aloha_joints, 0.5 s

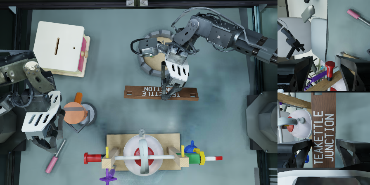R joints -37 12 13 47 77 -41, 91 -80 152, -63 34 -70, 73 -5 -68, 48. L joints 25 -11 27 -45 96 -154, -49 200 242, -77 -1 -64, 64 2 -77, 41. Camera 2 -8 858, 12 0 -99, -1 -100 0
[0.433, -0.186, 0.466, -0.788, 1.680, -2.690, 0.67, -0.642, 0.215, 0.224, 0.818, 1.345, -0.716, 0.77]

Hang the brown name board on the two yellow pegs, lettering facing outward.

[0.433, -0.186, 0.466, -0.788, 1.680, -2.690, 0.67, -0.682, 0.371, 0.065, 1.083, 1.638, -0.642, 0.08]
